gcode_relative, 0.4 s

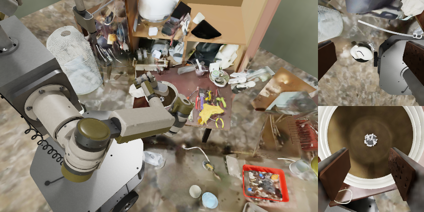R 551 -51 137, 33 15 -93, 41 -91 -1, 47. L 406 377 396, 0 1 -100, 1 -100 -1, 84. Camera -14 -663 1249, 38 41 -83, 73 -68 0

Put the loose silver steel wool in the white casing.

M2
